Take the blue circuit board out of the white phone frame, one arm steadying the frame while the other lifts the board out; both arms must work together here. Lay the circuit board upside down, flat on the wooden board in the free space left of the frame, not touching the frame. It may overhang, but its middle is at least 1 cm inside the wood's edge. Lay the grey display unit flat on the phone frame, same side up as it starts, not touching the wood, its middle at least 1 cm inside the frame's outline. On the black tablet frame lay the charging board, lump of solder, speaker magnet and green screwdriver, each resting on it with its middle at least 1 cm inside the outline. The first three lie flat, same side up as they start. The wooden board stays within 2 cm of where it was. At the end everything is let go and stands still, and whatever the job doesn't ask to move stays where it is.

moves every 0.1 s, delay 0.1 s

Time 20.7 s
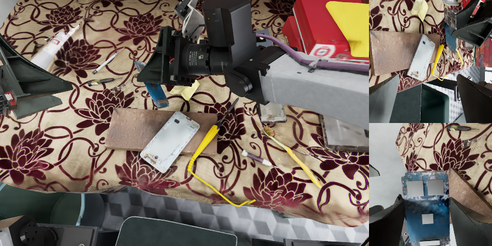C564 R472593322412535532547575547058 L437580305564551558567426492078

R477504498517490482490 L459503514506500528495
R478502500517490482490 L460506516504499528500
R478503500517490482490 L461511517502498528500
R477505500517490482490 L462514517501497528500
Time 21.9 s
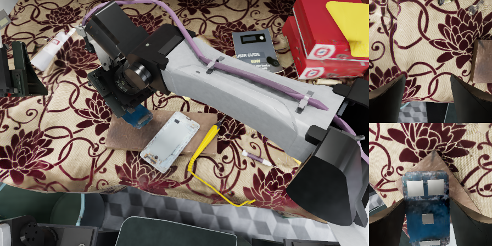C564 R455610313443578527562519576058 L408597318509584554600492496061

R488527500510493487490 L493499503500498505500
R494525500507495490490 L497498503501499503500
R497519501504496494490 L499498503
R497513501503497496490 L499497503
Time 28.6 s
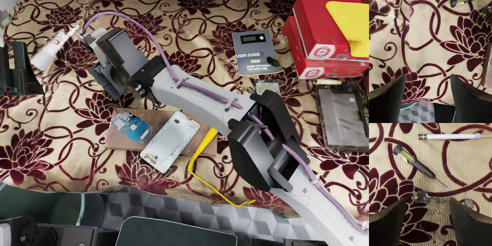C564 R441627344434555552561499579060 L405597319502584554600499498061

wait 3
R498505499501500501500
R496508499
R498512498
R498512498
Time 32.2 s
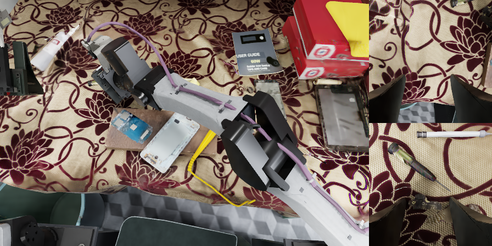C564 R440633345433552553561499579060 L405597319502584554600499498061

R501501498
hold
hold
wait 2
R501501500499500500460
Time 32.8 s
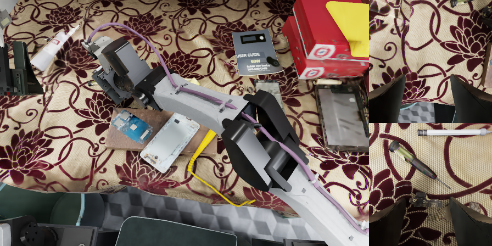C564 R440633345433552553561499579060 L405597319502584554600499498061

R501501500499500500460
R501501500499500500460
R500501500500500500460
R501501500500500500460
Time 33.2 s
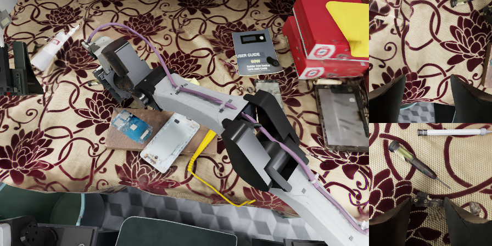C564 R440633345433552553561499579046 L405597319502584554600499498061

hold
hold
hold
hold
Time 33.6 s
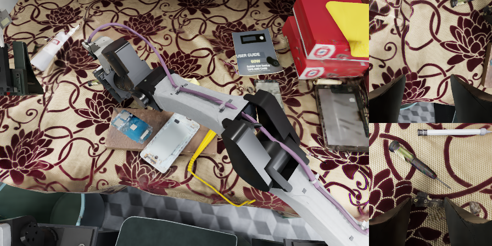C564 R440633345433552553561499579046 L405597319502584554600499498061

R497477503502500502490
R494454505504500505490
R494438506506500507490
R493425508507500509490
R492426509508500510490
R489426512510500511490
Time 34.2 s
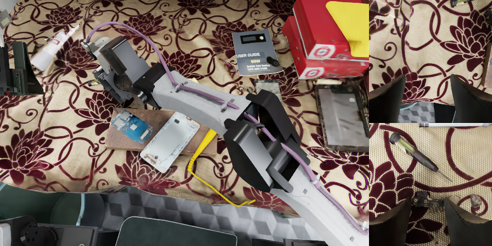C564 R442632343435557550561499579046 L405597319502584554600499498061

R489430512510500512490
R502429507509502510490
R515428502507504507490
R513430504507504507490
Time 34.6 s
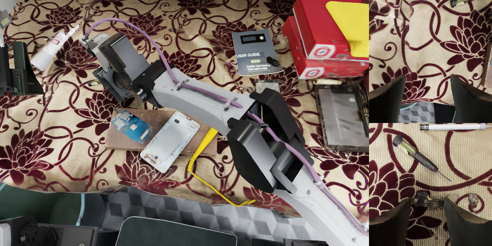C564 R442630342435557551561499579046 L405597319502584554600499498061

R518432506508506509490
R529444505508508508490
R539452503507510506490
R530453508508509506490
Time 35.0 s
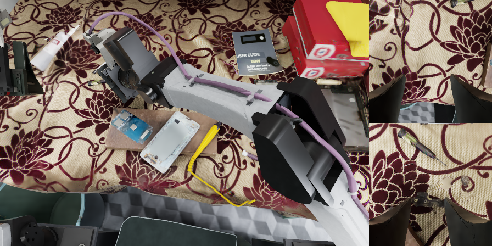C564 R449622337436556552562500578046 L405597319502584554600499498061

R532452512509510506490
R537455513509511507490
R544458510508512506490
R534457514508511506490
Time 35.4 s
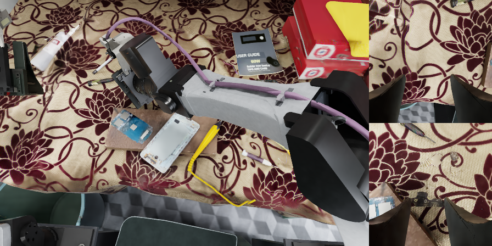C564 R461621333440558556567498574046 L405597319502584554600499498061

R534457514509511507490
R536459511509511507490
R544462508508512506490
R533461513509510506490
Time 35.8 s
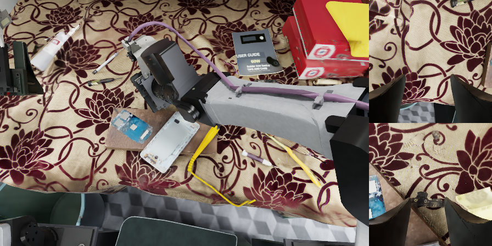C564 R473621330445558560573497569046 L405597319502584554600499498061

R533460513509511506490
R536463511509511506490
R543465508509512505490
R533463513509510506490
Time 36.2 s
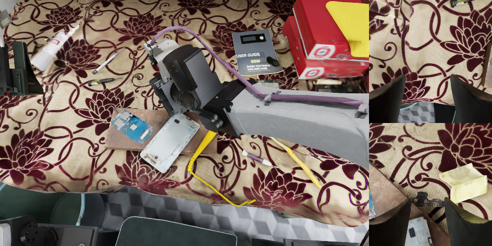C564 R484620327450558564577496563046 L405597319502584554600499498061

R533464512509511506490
R535465510509511506490
R543468507509512505490
R532466512509510505490
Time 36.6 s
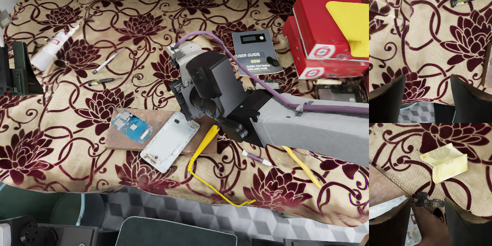C564 R496619324455558568582495558046 L405597319502584554600499498061

R533467512509510505490
R536469509509511505490
R544471506509512504490
R532469511509510504490
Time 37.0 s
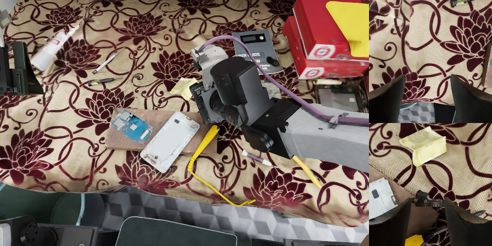C564 R506619322460558571585494553046 L405597319502584554600499498061

R532469511509510504490
R536471509509510504490
R544473506509512504490
R533471509510510504490
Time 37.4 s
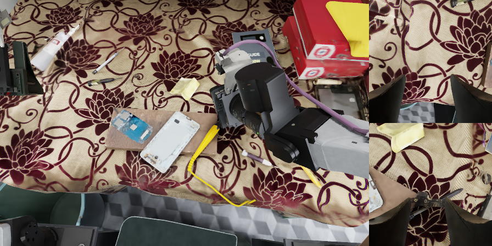C564 R519619319467558575589493545046 L405597319502584554600499498061

R532472509510510504490
R536474507509510503490
R545475506509511502490
R534474509509509502490
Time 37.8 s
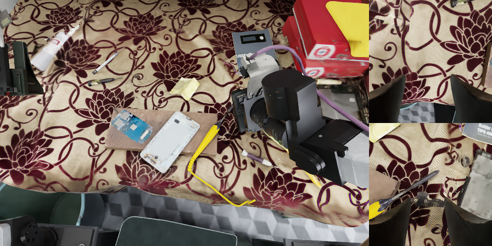C564 R530618317473556578592493538046 L405597319502584554600499498061

R534476507508509501490
R537478504508509500490
R545479502508510500490
R534477505509507500490
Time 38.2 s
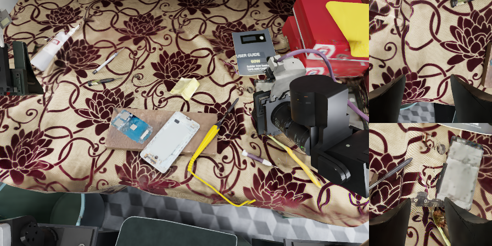C564 R542617315480556581595493529046 L405597319502584554600499498061

R533478505508507500490
R536480503507506500490
R543480501508508500490
R531479503508505500490
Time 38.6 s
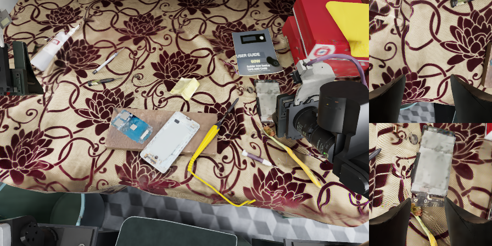C564 R552617313487555582597491521046 L405597319502584554600499498061

R530479502508504499490
R534480502507505499490
R542481500507506498490
R531480503507504499490
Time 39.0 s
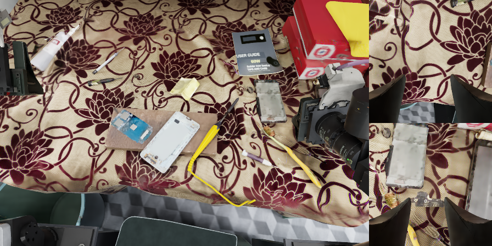C564 R566617310496554584599490512046 L405597319502584554600499498061

R531481502507503498490
R534482501507504498490
R542483498507505497490
R531482501508503497490
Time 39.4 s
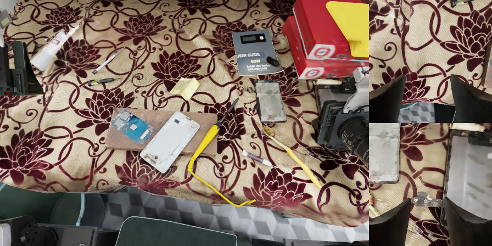C564 R577617307503554584599490504046 L405597319502584554600499498061

R528490501506502497490
R529499501503502498490
R534503501503503498490
R525500504503501497490
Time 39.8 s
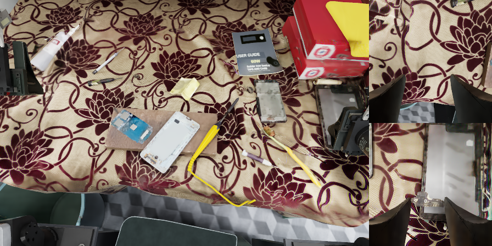C564 R586619304507555583599489498046 L405597319502584554600499498061

R521499504504500497490
R521497505505500497490
R523497505505501497490
R519496505505501497490
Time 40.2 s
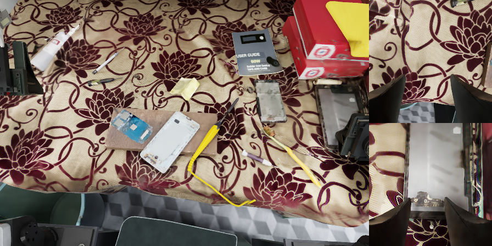C564 R593625302511556582599490494046 L405597319502584554600499498061

R514495508506500496490
R510495509506499497490
R508496509505499497490
R508493508505499497490
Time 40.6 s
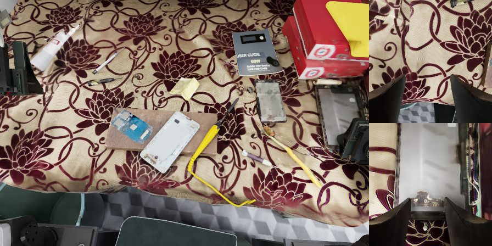C564 R596629302511556582599490493046 L405597319502584554600499498061

R508492509505500497490
R508494509505500497490
R508495508504500497490
R507496506503500498490
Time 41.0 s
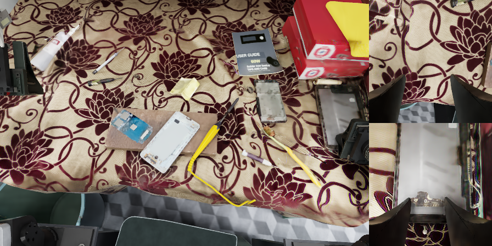C564 R596629303511554584599489494046 L405597319502584554600499498061

R507497504
R507497504
R507497503
R507497503
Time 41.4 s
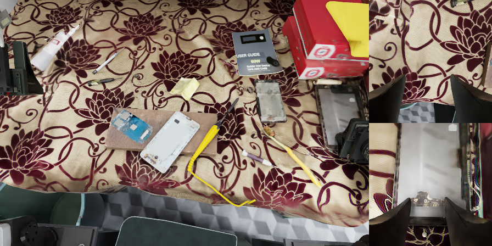C564 R596629303511553584599488494046 L405597319502584554600499498061

R507497503
R507497502
R507497502
R507497502
R506497502
R506497502
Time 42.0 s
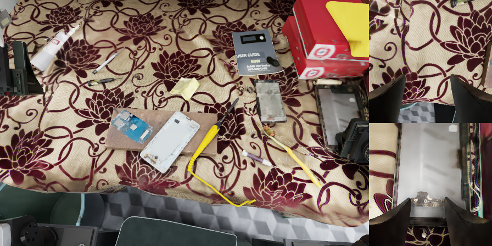C564 R596629303510552585599489495046 L405597319502584554600499498061

R504497501500502498514
R503497500501502498512
R502497501501502498510
R504497500
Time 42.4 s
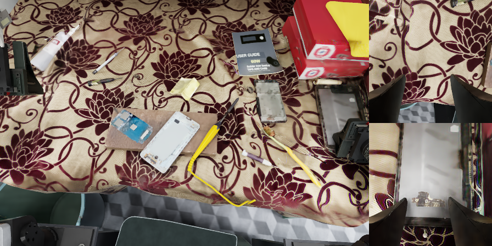C564 R596629303510552585599489495057 L405597319502584554600499498061

R505497500500502498500
R505497500
R504497501
R504497501
R504497500
R504497500
R503497501
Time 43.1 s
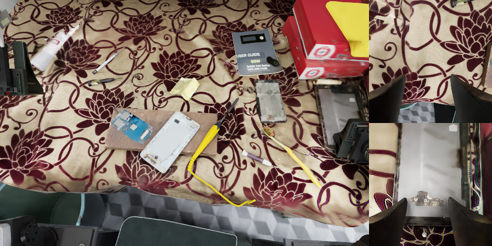C564 R596629303511552584599488494057 L405597319502584554600499498061

R502497502
R501497502
R501497502
R501497502
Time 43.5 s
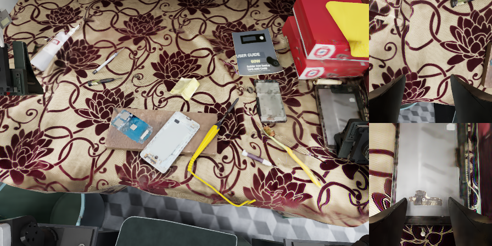C564 R597629303512553584599488494057 L405597319502584554600499498061

R501497502
R500497502
R500497503
R500497503
R500497503
R500497502
R500497503
R500498502
R500498502
R500498502
R500498502
R500498502
R502478509506500498500
R504459515510499497500
R504453513510500497500
R502457508507500498500
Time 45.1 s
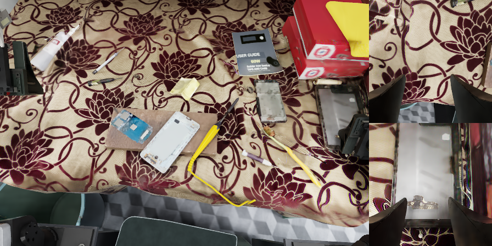C564 R598623305513549586599486493057 L405597319502584554600499498061

R487479510496499502500
R475492518488499504500
R478498518490500504500
R480501519490503504500
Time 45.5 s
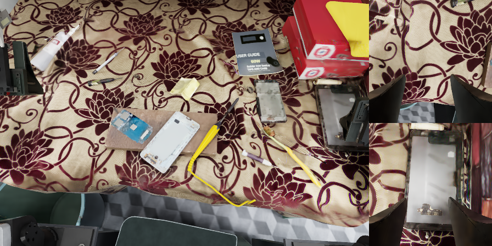C564 R592616309509555583599486498057 L405597319502584554600499498061

R477502520488504504500
R470501526487503505500
R480499520492504504500
R480500520492504504510
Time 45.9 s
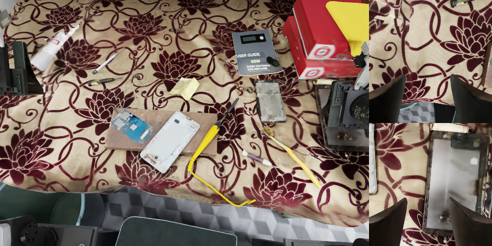C564 R583617316506567574599489501057 L405597319502584554600499498061

R476502520489504504510
R468503526487502505506
R478502520491503504500
R477502520491503504511
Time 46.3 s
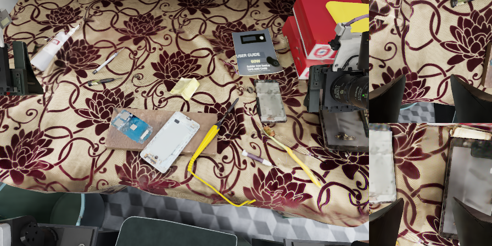C564 R575617322504577564600492503066 L405597319502584554600499498061

R474503521489503504511
R466504527487502504506
R475504519491502504500
R476511517491502504511
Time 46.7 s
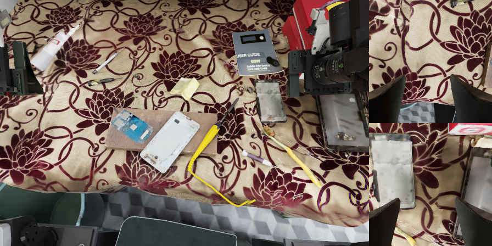C564 R567617329502585553600495504076 L405597319502584554600499498061

R477516513489502504511
R474520515488501504506
R476519510489501504500
R480516508492501504500
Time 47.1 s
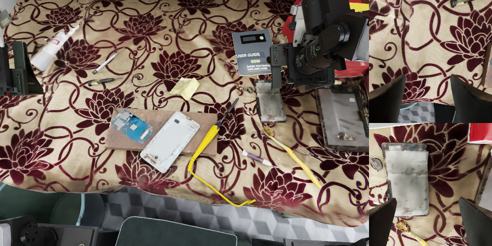C564 R561620334502590543600496504086 L405597319502584554600499498061

R482514506494501504500
R484515504494501504500
R486515501494501503500
R487514500494501503500
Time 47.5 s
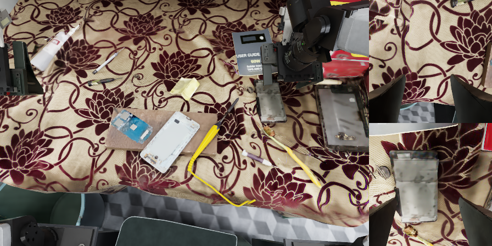C564 R557624337502593537600497504086 L405597319502584554600499498061

R488513500495500503500
R488513501495500503500
R488513500495500503500
R489512499495500503500
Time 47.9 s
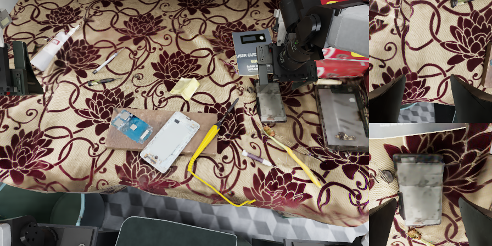C564 R555626338501594534600497504086 L405597319502584554600499498061

R490509498496500503500
R492507498497500503500
R493507497498501503500
R493507497497501503500
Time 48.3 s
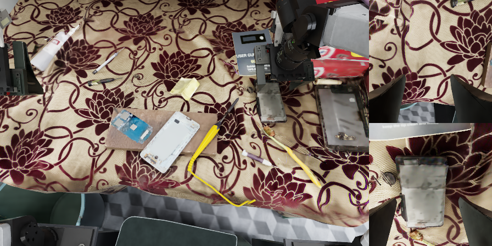C564 R554627338501595532600498504086 L405597319502584554600499498061

R493507497497501503500
R494507497498500502500
R496504498
R498502498
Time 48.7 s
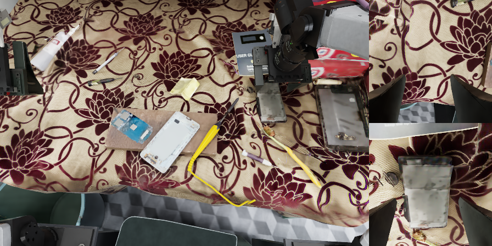C564 R553629338499595530600500503086 L405597319502584554600499498061

R500502499
hold
R501502499
R501502499
R501502499
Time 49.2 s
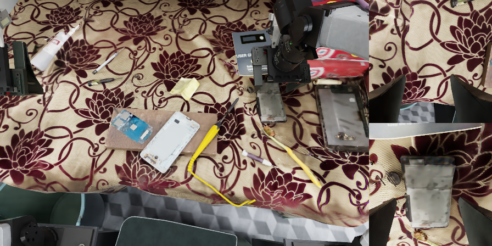C564 R552629338499595530600500503086 L405597319502584554600499498061

R501502498
R501502498
R501502498
R501501498
R501501498
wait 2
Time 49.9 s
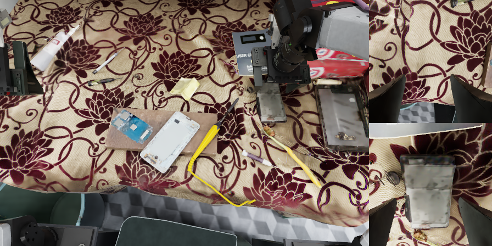C564 R553629337499595530600500503086 L405597319502584554600499498061

hold
hold
R500504501
R500508501
R500509500
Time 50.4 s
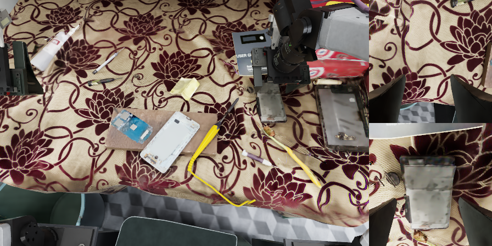C564 R552630338499595531600500503086 L405597319502584554600499498061

R500510499
R501512499499499500500
R501512499
R501511498
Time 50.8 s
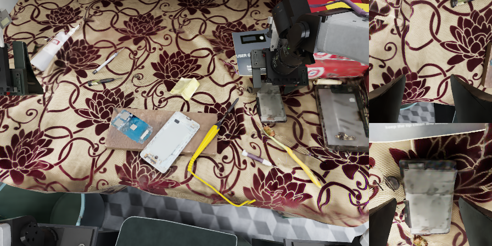C564 R552632338498595532600501503086 L405597319502584554600499498061

R501510499
R501509499
R501508499
R501506499
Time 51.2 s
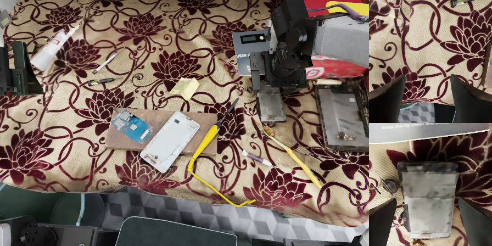C564 R552634338498595531600501503086 L405597319502584554600499498061

R501505499
R501504499
R501504499
R501504499
R501503499
R501502500
